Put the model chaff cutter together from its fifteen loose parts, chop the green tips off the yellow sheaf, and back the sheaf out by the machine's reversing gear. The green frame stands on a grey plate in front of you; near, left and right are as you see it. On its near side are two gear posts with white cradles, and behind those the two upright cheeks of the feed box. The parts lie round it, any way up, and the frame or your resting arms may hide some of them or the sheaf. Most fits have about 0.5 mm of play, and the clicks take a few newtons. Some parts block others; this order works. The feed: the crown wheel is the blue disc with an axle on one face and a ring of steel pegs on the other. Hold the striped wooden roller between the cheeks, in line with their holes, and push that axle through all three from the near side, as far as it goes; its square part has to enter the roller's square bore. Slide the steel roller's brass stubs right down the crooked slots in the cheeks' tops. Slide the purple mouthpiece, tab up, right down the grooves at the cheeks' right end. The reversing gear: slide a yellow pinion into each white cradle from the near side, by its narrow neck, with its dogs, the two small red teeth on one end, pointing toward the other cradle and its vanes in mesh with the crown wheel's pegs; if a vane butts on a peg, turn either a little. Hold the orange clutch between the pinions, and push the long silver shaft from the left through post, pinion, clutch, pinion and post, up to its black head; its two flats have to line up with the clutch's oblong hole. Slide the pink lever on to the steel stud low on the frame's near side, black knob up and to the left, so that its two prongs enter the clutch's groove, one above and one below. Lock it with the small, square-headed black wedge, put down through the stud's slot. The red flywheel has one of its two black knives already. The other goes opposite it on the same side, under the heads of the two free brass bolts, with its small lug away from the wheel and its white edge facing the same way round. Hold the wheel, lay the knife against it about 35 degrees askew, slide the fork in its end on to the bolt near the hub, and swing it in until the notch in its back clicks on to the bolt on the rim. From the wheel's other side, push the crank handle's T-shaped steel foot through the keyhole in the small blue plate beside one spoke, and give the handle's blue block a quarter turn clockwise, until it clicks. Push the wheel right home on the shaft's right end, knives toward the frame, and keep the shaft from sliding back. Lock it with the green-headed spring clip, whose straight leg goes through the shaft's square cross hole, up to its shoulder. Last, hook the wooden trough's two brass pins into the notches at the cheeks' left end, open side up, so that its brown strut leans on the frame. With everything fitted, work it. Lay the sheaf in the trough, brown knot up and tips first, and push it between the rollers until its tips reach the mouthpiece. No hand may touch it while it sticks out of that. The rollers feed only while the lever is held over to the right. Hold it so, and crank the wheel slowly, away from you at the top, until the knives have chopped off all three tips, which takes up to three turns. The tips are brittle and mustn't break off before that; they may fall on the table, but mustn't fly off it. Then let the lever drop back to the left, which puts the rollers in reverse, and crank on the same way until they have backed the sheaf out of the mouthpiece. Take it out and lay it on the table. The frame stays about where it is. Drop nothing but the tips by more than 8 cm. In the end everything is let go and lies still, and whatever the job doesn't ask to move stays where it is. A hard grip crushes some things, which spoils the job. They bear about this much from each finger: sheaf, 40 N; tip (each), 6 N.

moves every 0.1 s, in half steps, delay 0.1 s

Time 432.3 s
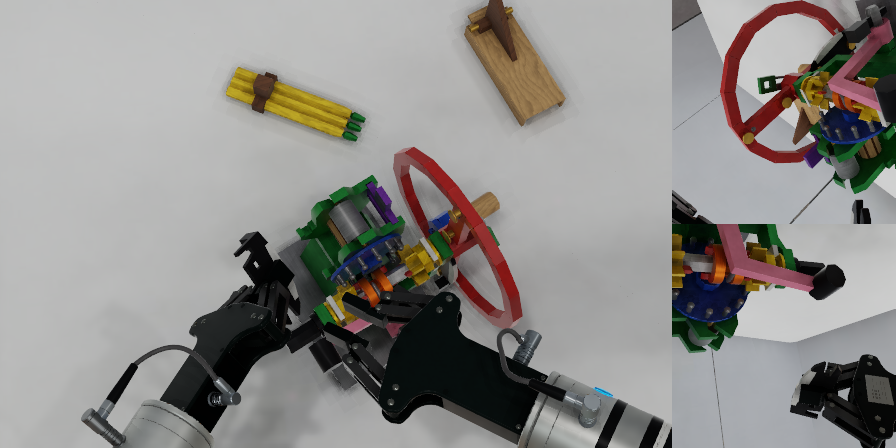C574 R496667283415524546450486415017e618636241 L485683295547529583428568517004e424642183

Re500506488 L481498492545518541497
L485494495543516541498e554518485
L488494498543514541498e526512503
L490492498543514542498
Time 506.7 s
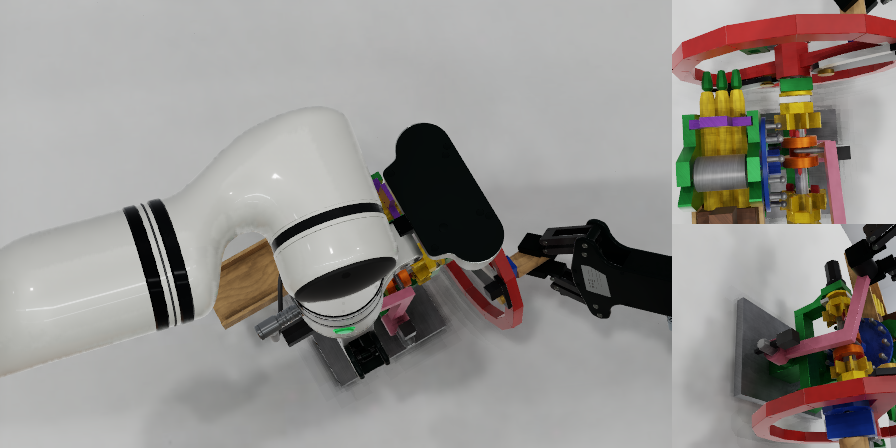C574 R536705303422553535470421554018e609649223 L498698286504600500548498412024e446605269

hold
hold
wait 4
R497484506
R494468513
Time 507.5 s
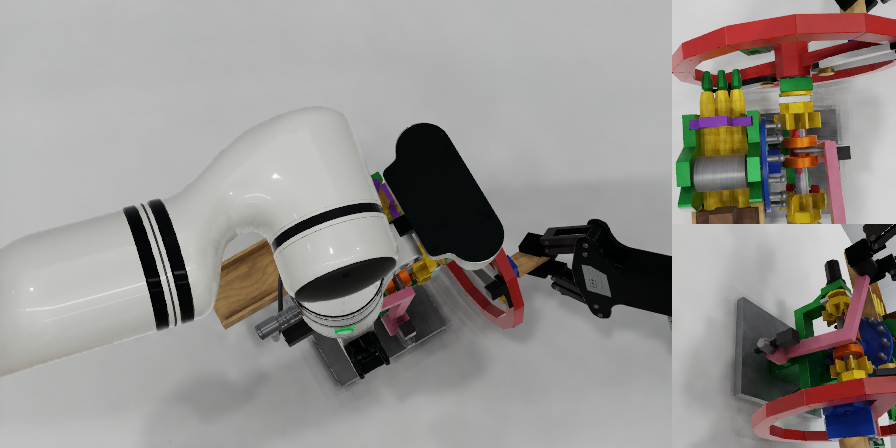C574 R536704303423553535471422555018e610648224 L498698286504600500548498412024e446605269

R488462522
R485466526
R482474531
R479478535
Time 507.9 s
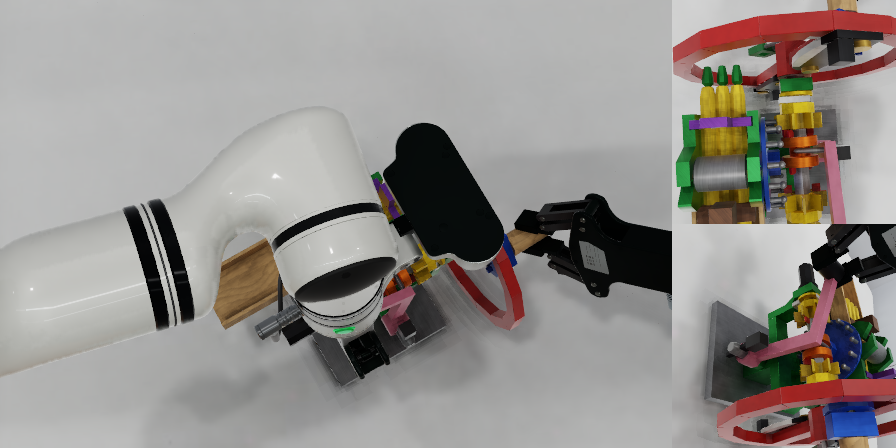C574 R534698308422553535471421554018e611647228 L498698286504600500548498412024e446605269

R479486539
R479494539
R477502538
R477508536
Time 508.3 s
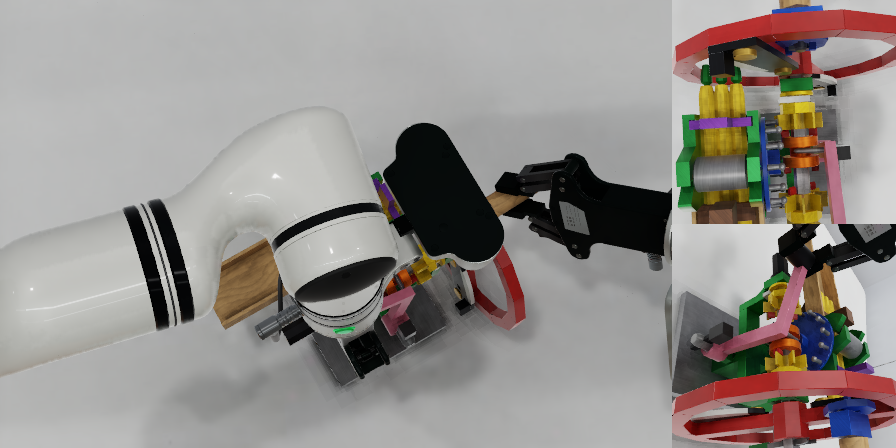C574 R529696315422553535471421554018e609646236 L498698286504600500548498412024e446605269

R479518535
R480522533
R483530527
R485534524
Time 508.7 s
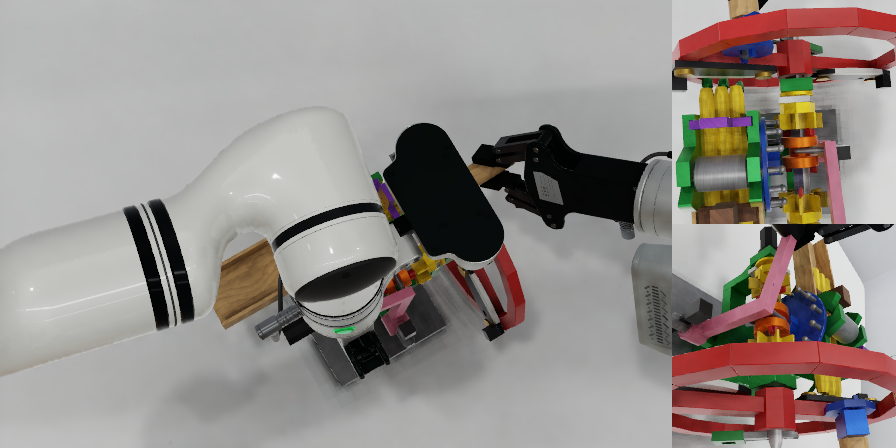C574 R526700322422553535470421553018e604647242 L498698286504600500548498412024e446605269

R492522513
R495522507
R495524507
R495526505
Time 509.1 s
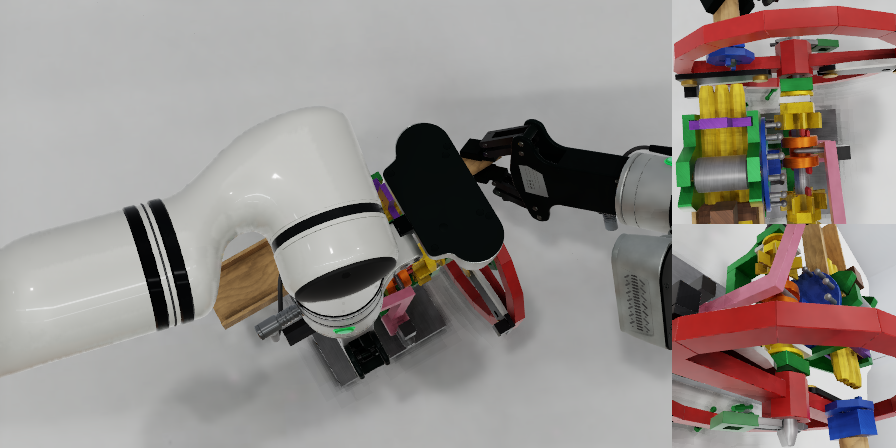C574 R525705324422553535470421553018e600648244 L498698286504600500548498412024e446605269

R495516503
R498512502
R498512500
R498514500
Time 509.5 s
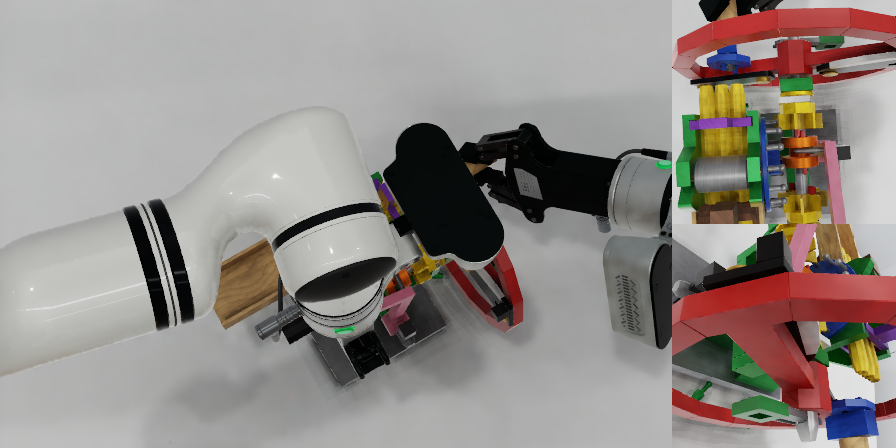C574 R524708324423553535470421554018e598648245 L498698286504600500548498412024e446605269

R498516500
R498516500
R498512500
R498506500
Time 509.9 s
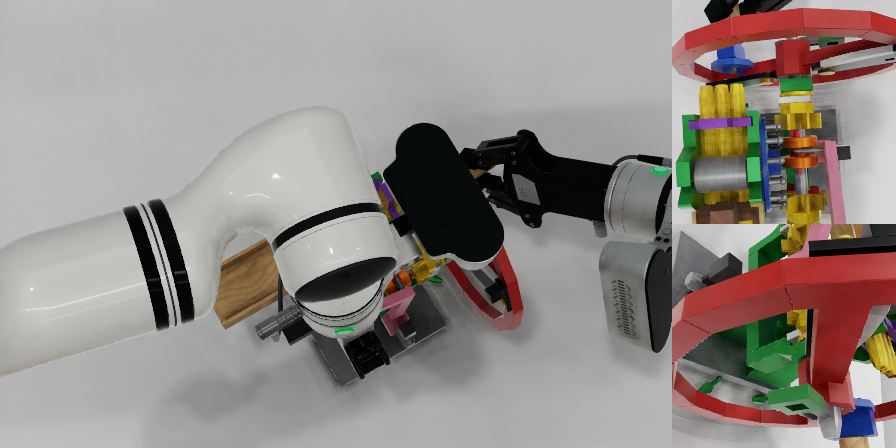C574 R524711324423553535470421554018e597649246 L498698286504600500548498412024e446605269

hold
hold
hold
hold
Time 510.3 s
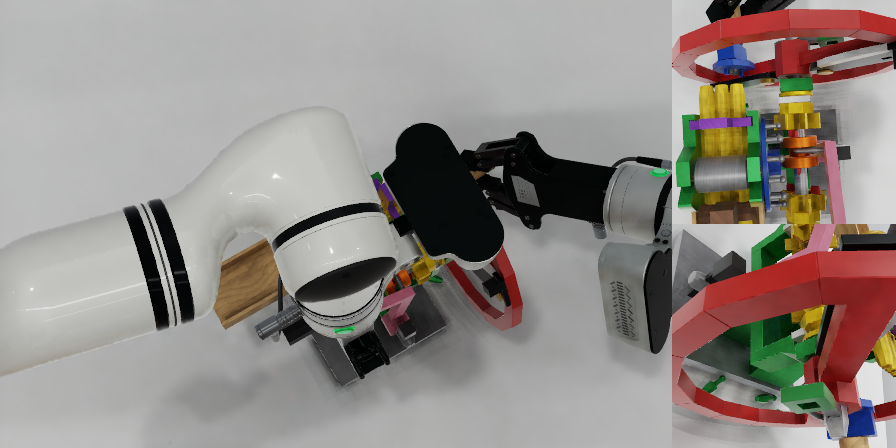C574 R524712324423553535470421554018e596649246 L498698286504600500548498412024e446605269

hold
hold
hold
hold
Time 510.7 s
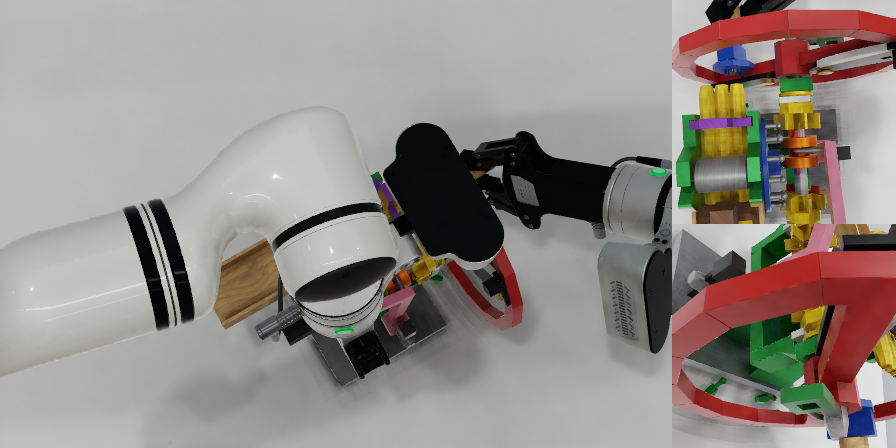C574 R524712324423553535470421554018e596649246 L498698286504600500548498412024e444606268

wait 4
L496504497503500492490
L492506497509500485490
L491508496509500483490
L496504499506500491490
L496504499504500491490
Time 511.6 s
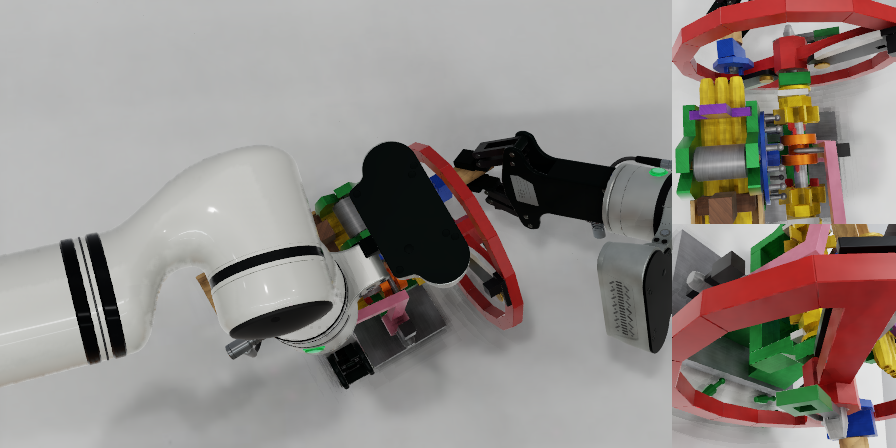C574 R524712324422553535470421554018e596649246 L496700285512599505547499412024e436607266

L494506497506500489490
L492508497508498487490
L494506497506500489490
L498504500503500492514
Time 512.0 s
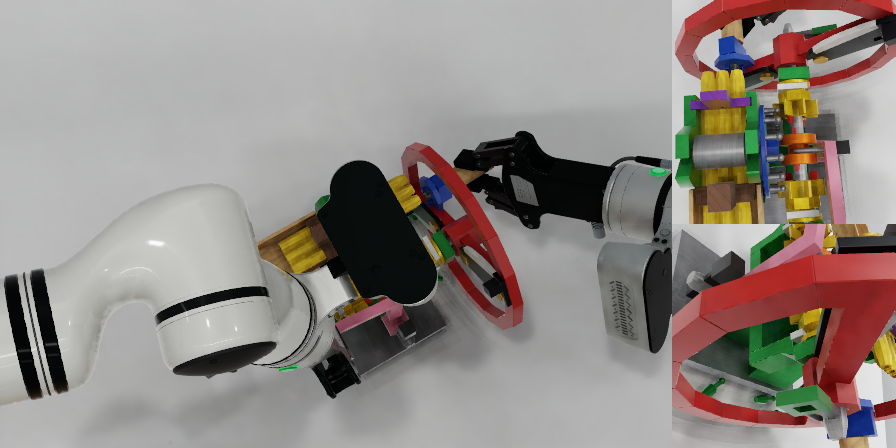C574 R524712324422553535470421554018e596649246 L495701284519598509547499412024e430609263

L500500500501500496510
L502500500500500498508
hold
hold
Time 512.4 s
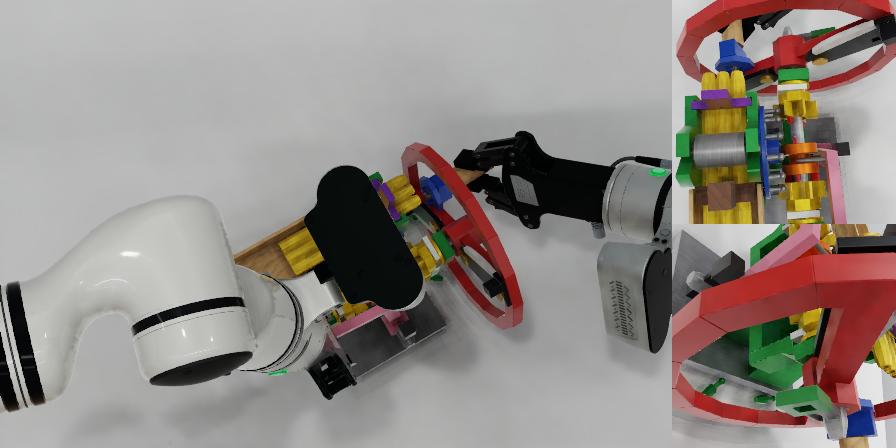C574 R524712324422553535470421554018e596649246 L495701284521597510547499412033e428609262

hold
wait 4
R503514492 L496482499
R508530487 L492466497
R512538478 L480454511499500506500
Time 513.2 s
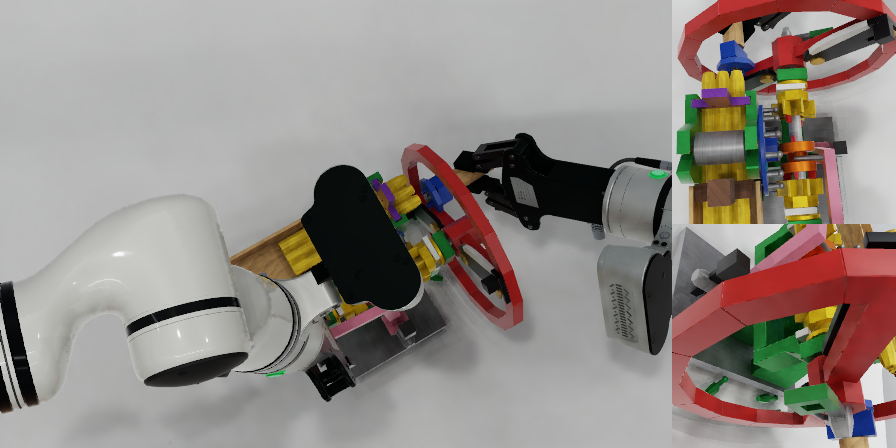C574 R525714323422552535470420552018e596649245 L494698283521597509547498412033e428606262

R515536472 L465450522496498511500
R518528467 L444438551492496521500
R521524463 L428432568489496528500
R521516461 L441440564492494523493
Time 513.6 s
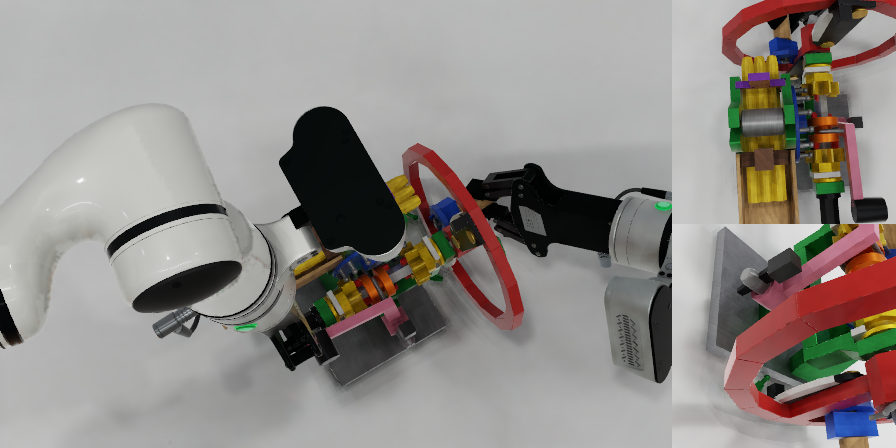C574 R528720317423553535470421553018e596651241 L483687291507600503548499412033e430598264

R521508461 L457456545493496517493
R523498462 L480478523494498509495
R523492462 L497492508
R521484463 L503498496
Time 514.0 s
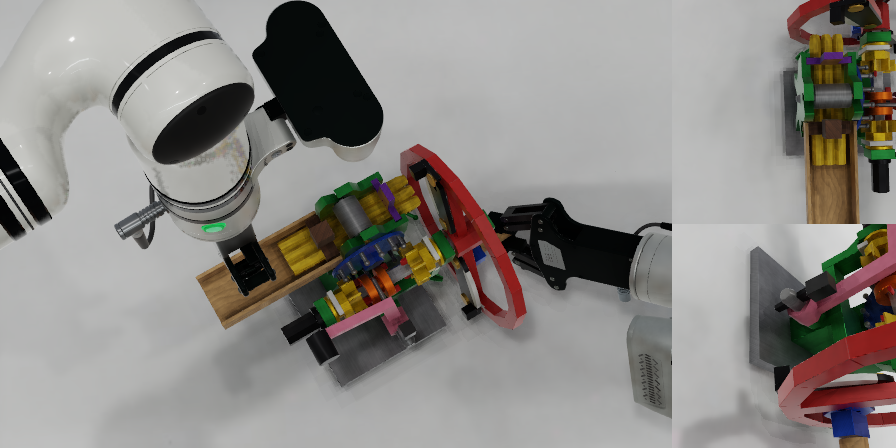C574 R532720310423553535470421554018e599652234 L478681297500600500550500414026e435593267

R521478465
R518472471
R515468474
R511462482
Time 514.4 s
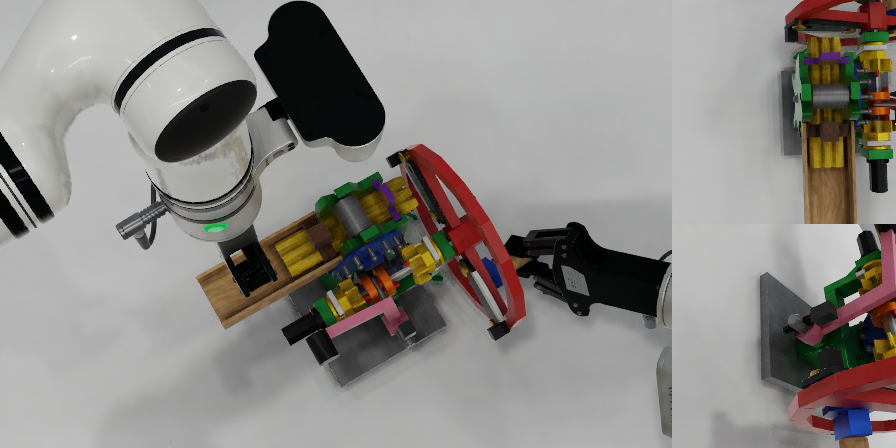C574 R535715304423553535470421554018e604651227 L478681297500600500550500414026e436593267

R508458487
R505456495
R502456500e529482495
R497458508e528482505
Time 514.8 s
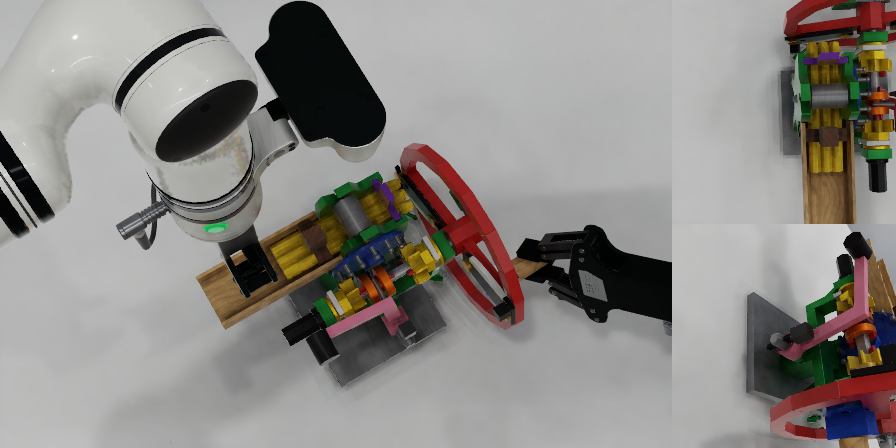C574 R536707303422553534470421554018e608649224 L478681297500600500550500413026e436593267

R496458513
R492462521
R487466524
R485474528
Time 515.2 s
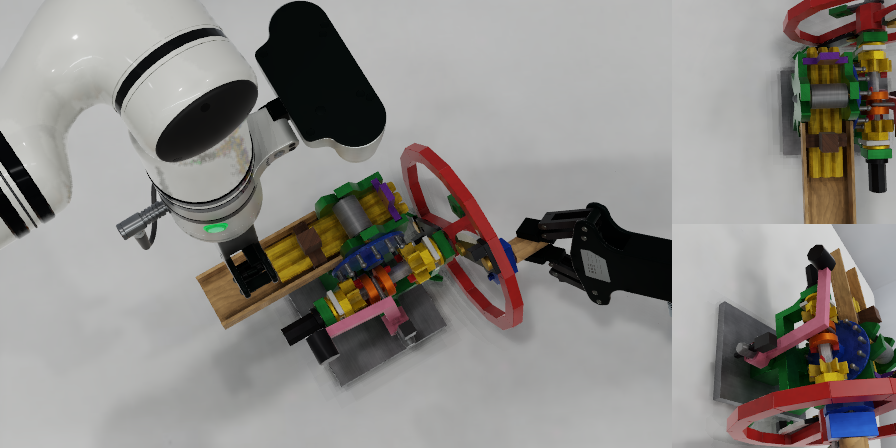C574 R534699306422553535471421555018e611647227 L478681297500600500550500413026e436593267

R484478532
R482486533
R481494535
R479502535
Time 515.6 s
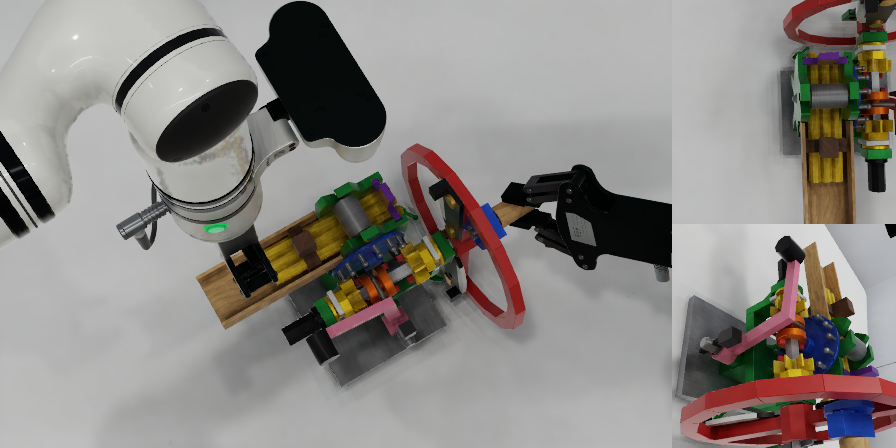C574 R531696313422553535470421554018e610646234 L478681297500600500550500413026e436593267

R479508535
R482516533
R482520531
R485528528
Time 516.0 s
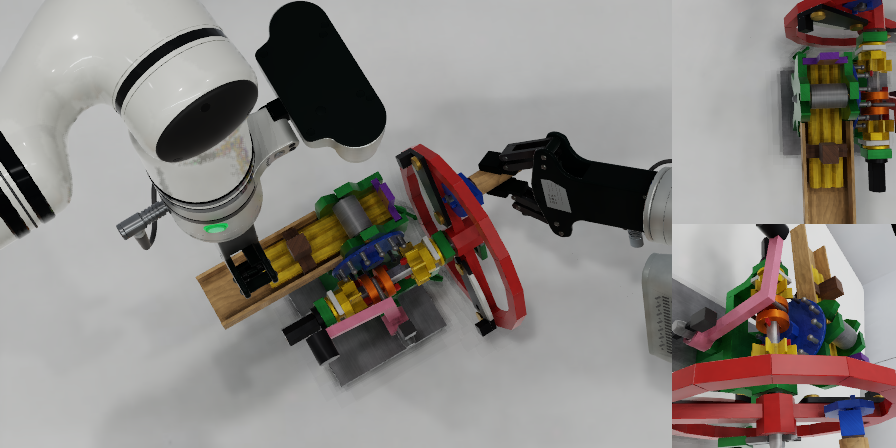C574 R527698320422553535470421553018e606646240 L478681297500600500550500413026e436593267

R487532524
R490538519
R492540513
R497544506
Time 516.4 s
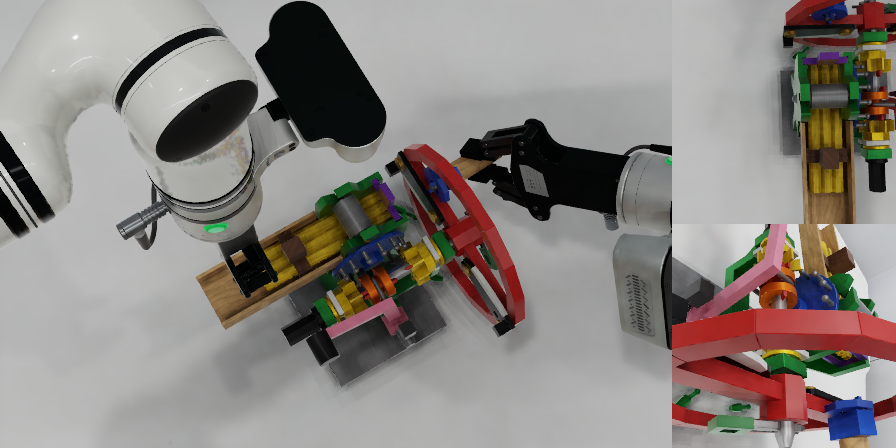C574 R524705324422553535470421553018e600648245 L478681297500600500550500413026e436593267

R500544500
R503544492
R506542487
R510538481
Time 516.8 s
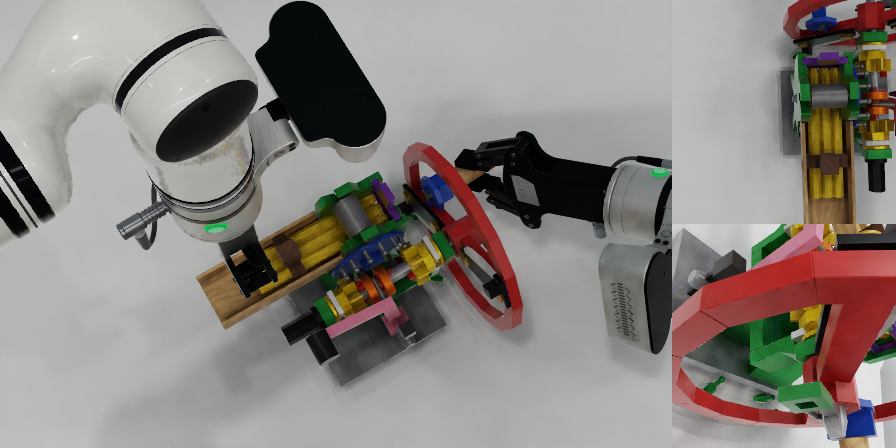C574 R525714323422553535470421553018e596649245 L478681297500600500550500413026e436593267

R513534476
R518530469
R521528465
R521520463
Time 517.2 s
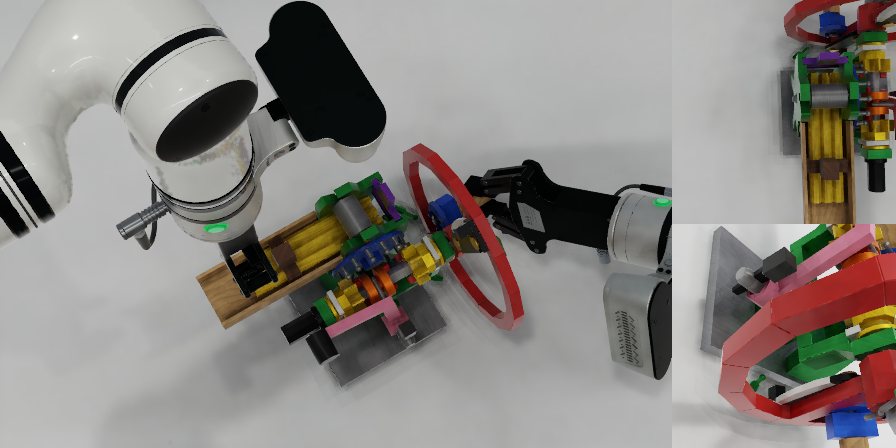C574 R528719318423553535470421553018e596651242 L478681297500600500550500413026e436593267

R521510461
R515506474
R508502489
hold
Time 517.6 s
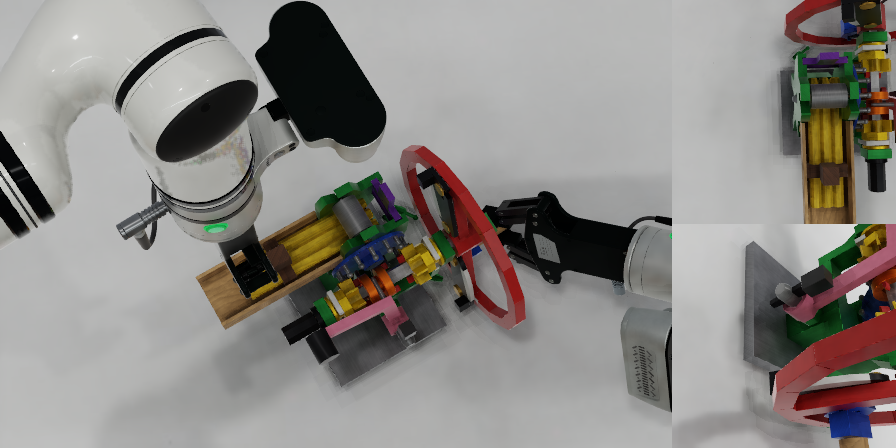C574 R530721314423553535470421554018e597652238 L478681297500600500550500413026e436593267

hold
hold
hold
hold
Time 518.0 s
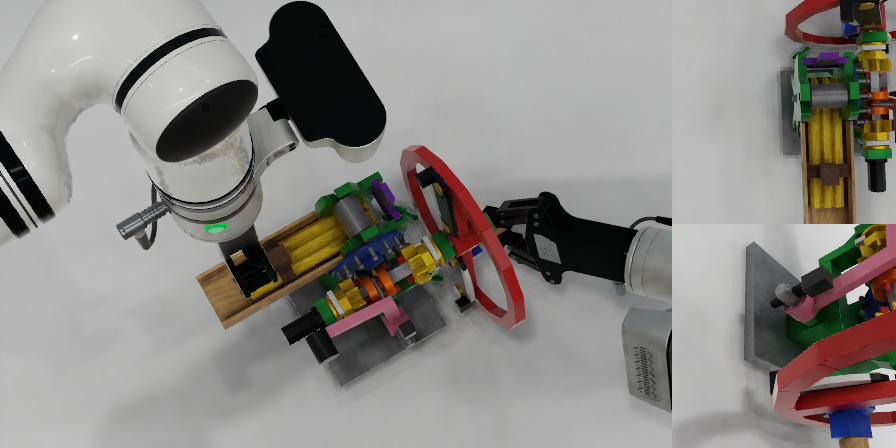C574 R530721313422553535470421554018e598652238 L478681297500600500550500413026e436593267

hold
hold
hold
R500500500500500500514 L515522509
R500500500500500500513 L529546518500502498500
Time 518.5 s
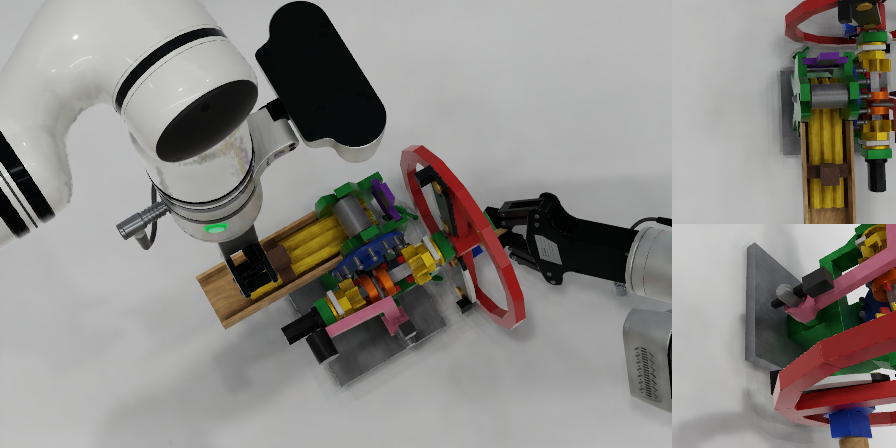C574 R530721313422553535470421554019e598652238 L478682298500600499550500414026e437595267

R500500500500500500510 L533562518
L526562515501500496500
L517546507
R511492496 L506538501
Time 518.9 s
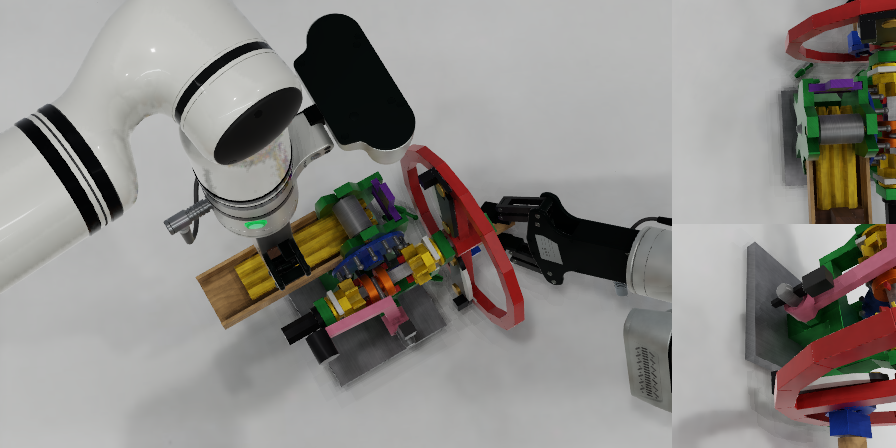C574 R530721313423553535470421554030e598652237 L484693301502600500549499413026e442601268

R522486490 L502538500
R518492491 L498526500
R516492491 L500510500500500500474
R516488491 L500502502500500500474
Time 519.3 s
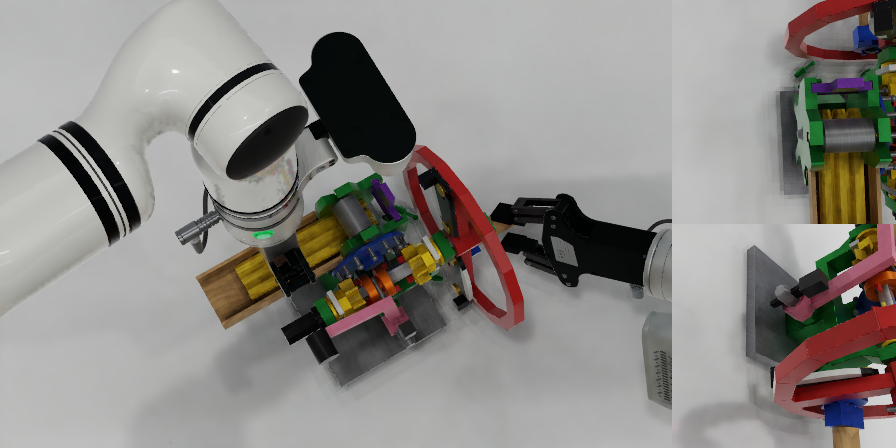C574 R534718312422552535471421554030e601651235 L484698301502600500549499413014e443604268

R518490489 L500502502500500500487
R512496492 L500500502500500500488
R509498494 L500500500500500500488
R509494494 L500500500500500500488
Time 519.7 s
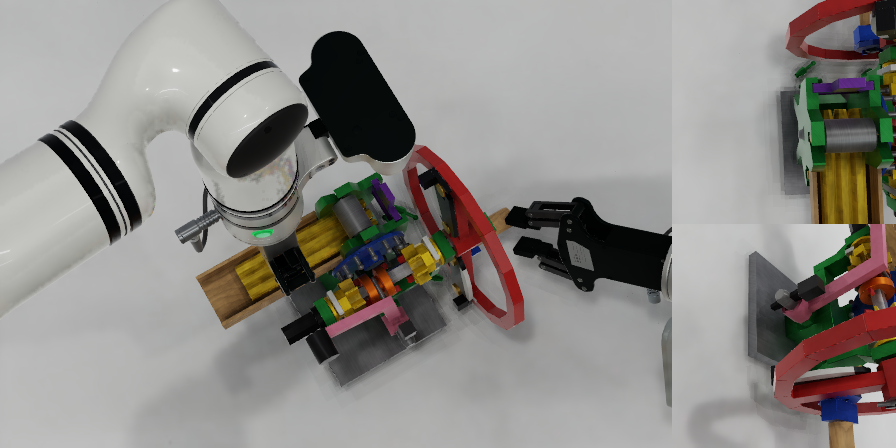C574 R537717311423553535470421554030e603651233 L484698301502600500549499413013e443604268

R511492494
R511492494
R511494494
R507496497
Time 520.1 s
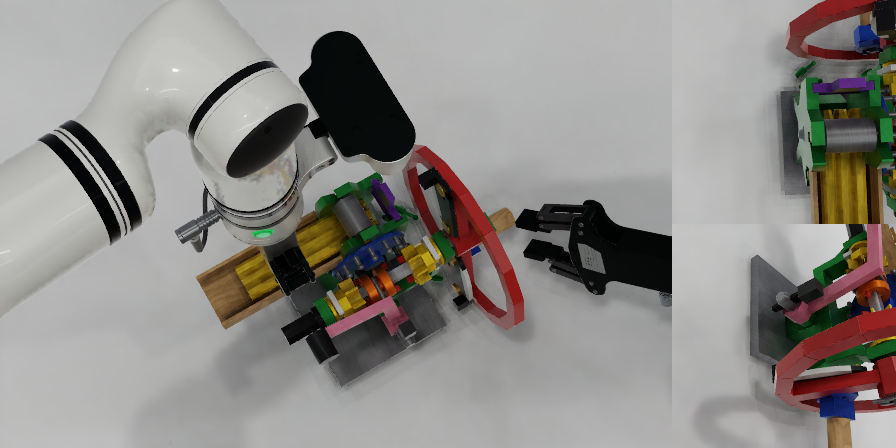C574 R539715310422553535470421554030e604650232 L484698301502600500549499413013e443604268

hold
hold
hold
L489500494
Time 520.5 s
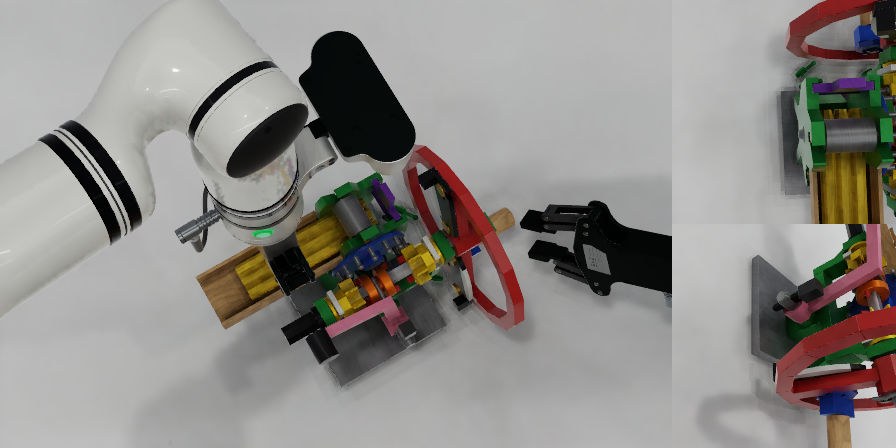C574 R539715310423553535470421554030e605650232 L484698301502600500549499413013e442604268

L480500488
L472500487
L470498486
L470498484
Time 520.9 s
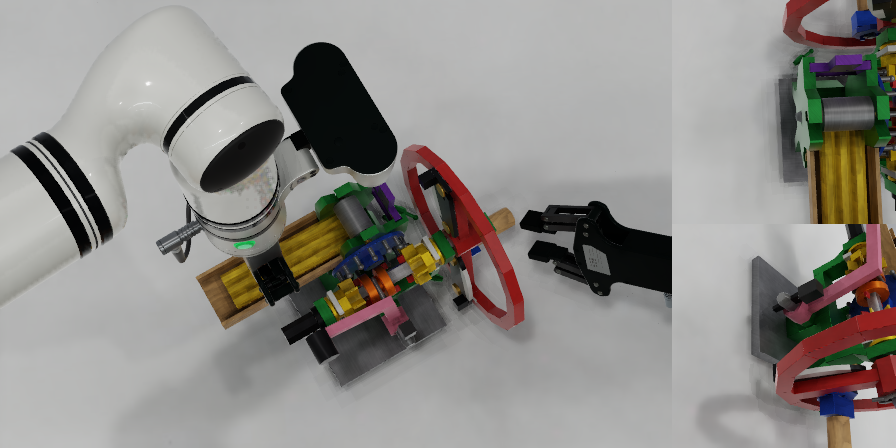C574 R539715310422553535470421554030e605650232 L480698298502600499549499413013e438603267

L472498487
L472496487
L474492487
L483472491
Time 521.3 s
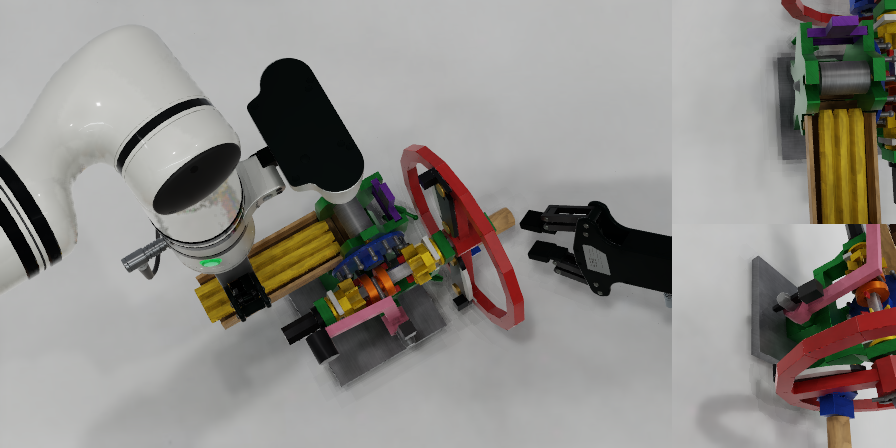C574 R539715310422553535470421554030e605650232 L475697295502600500549499413013e433601265

L492452497
L488438463
L479430425500502502490
L468472397497506504490
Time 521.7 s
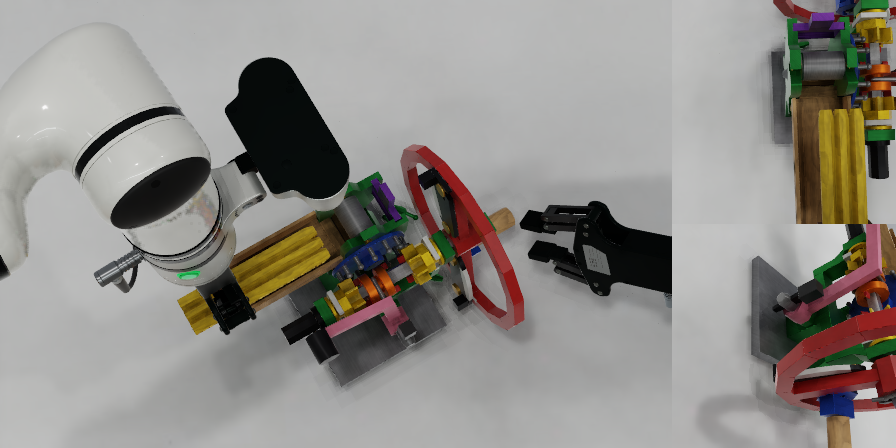C574 R539715310422553535470421554030e605650232 L473686287502600499549498413013e426597262

L463516392
L467568404
L473598426498504502490
L481606482498502502490
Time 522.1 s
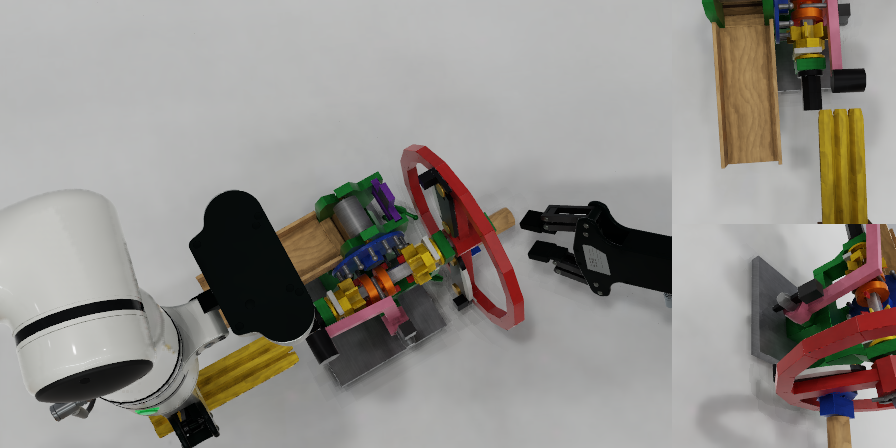C574 R539715310422553535470421554030e605650232 L466697269499600500547500412013e419599257

L486604534498498500490
L487588583502494500490
L491572596500492500490
L499562563500494500490
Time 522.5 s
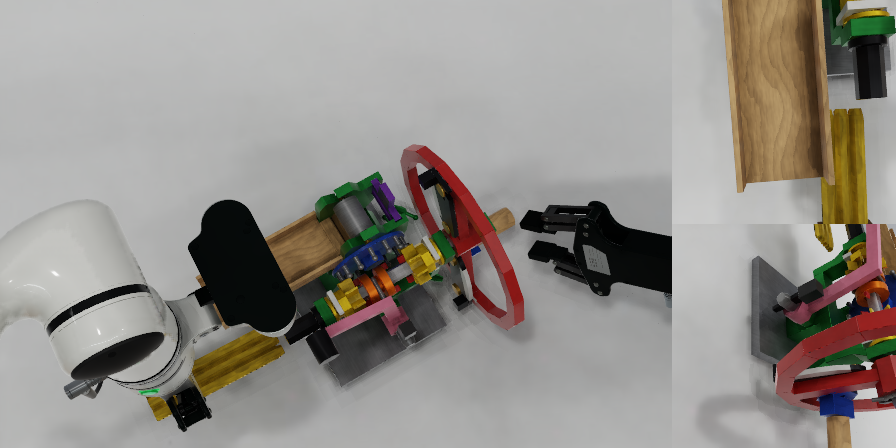C574 R539715310422553535470421554030e605650232 L463715283499600499548500412014e422611257

L502562523
L502550498e512538492
L498534498e506530491
L501516496
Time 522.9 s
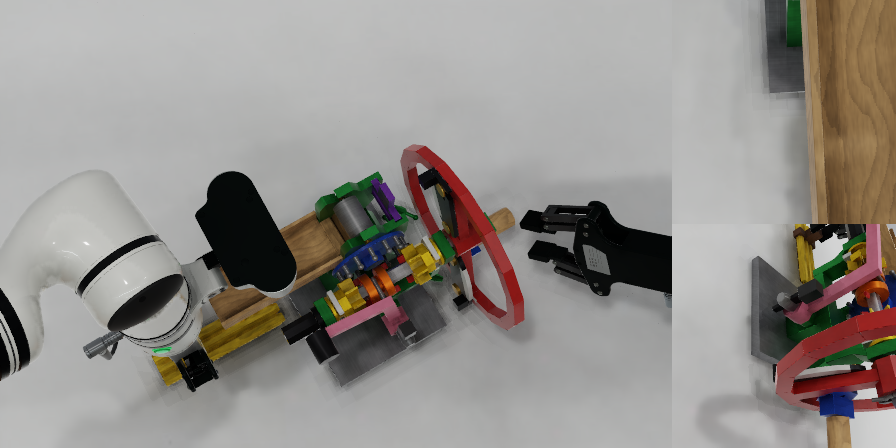C574 R539715310422553535470421554030e605650232 L463725286499600499549500413014e427617258

L500506498
hold
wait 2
L500500500502498500514
L500500500502498500512
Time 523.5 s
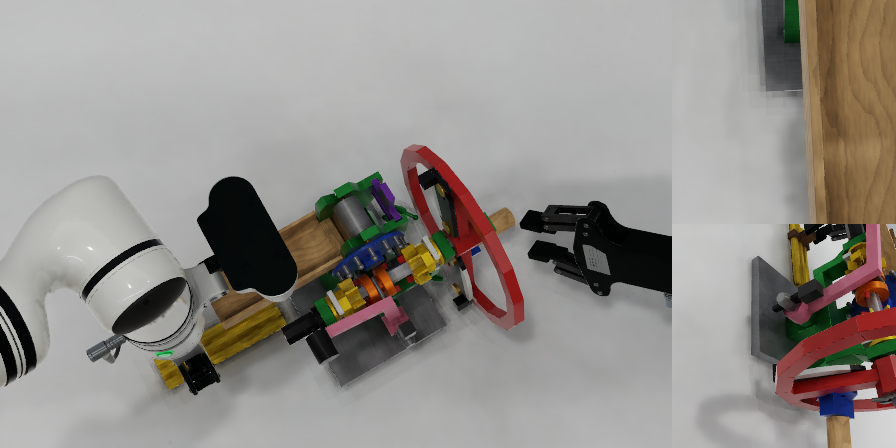C574 R539715310422553535470421554030e605650232 L464725286499600500550500413015e427619257

L500500498500500500510
hold
hold
hold
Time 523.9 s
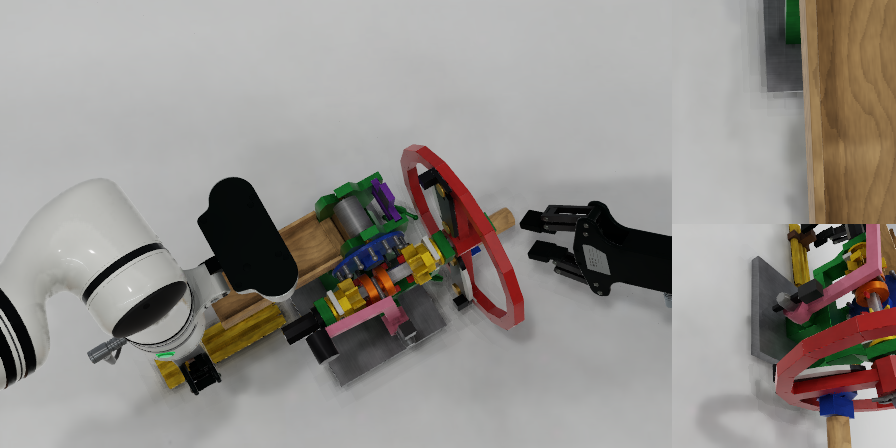C574 R539715310422553535470421554030e605650232 L464726286499600500549500413025e427619257

hold
hold
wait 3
L498480502
L500460502
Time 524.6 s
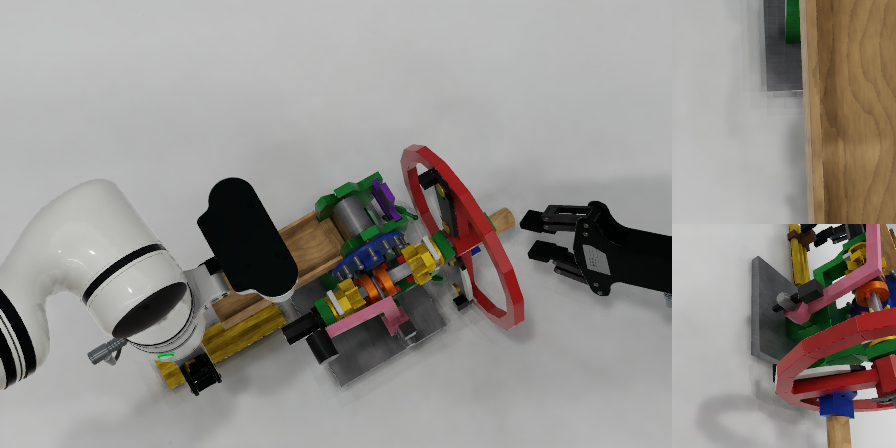C574 R539715310422553535470421554030e605650232 L463724285499600499550500413025e426618257

L501450504
L502448502
L502448502
L501450504
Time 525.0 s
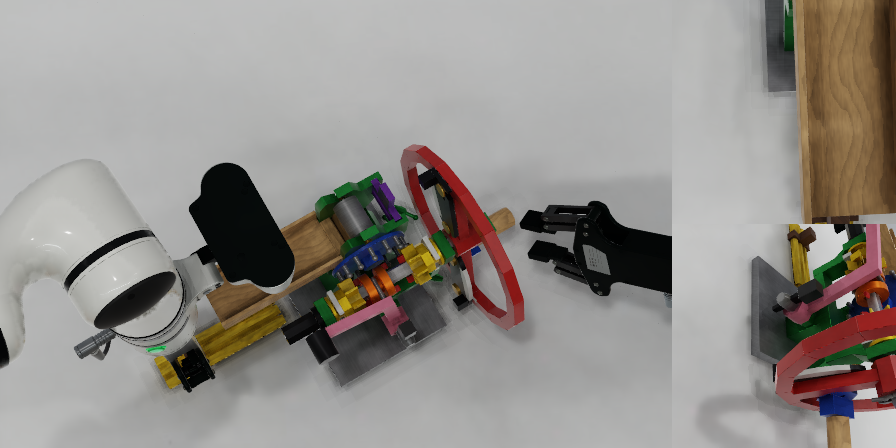C574 R539715310422553535470421554030e605650232 L463714285499600499550500413025e424613258

L501470504
L502490502
hold
hold
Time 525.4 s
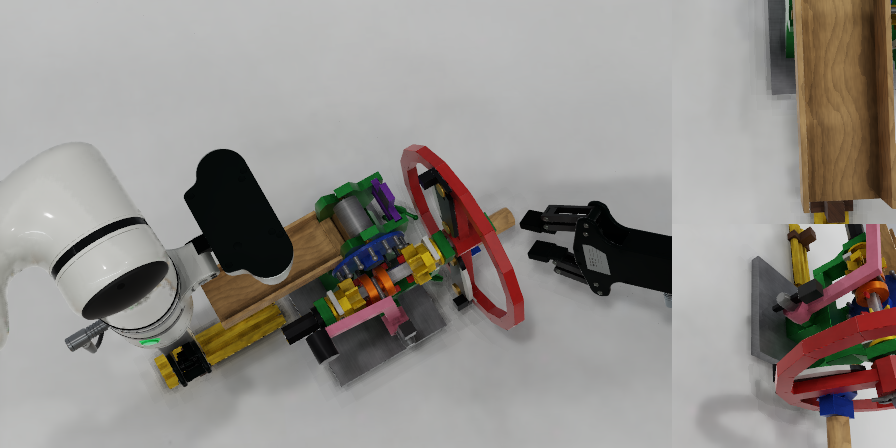C574 R539715310422553535470421554030e605650232 L463711286499600500550500413025e423610258

hold
hold
hold
hold
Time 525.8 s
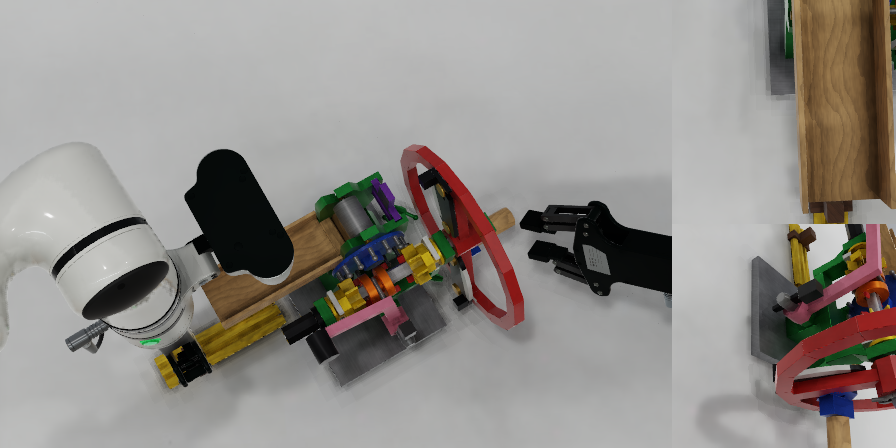C574 R539715310422553535470421554030e605650232 L463711286499600500550500413025e423610258

hold
hold
hold
hold
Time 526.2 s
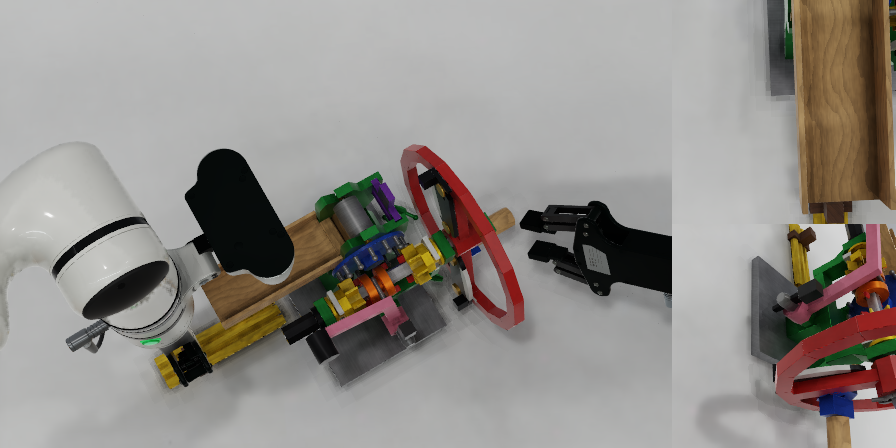C574 R539715310422553535470421554030e605650232 L464711286499600500550500413025e423610258

hold
hold
hold
hold
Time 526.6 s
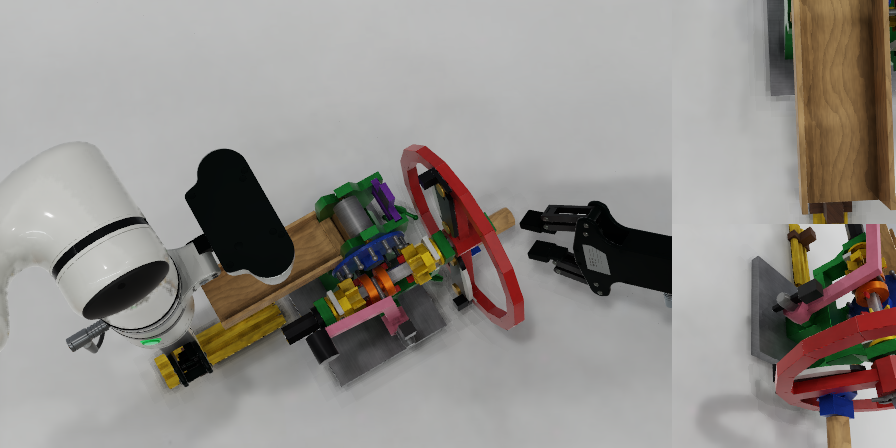C574 R539715310422553535470421554030e605650232 L464711286499600500550500413025e423610258

done
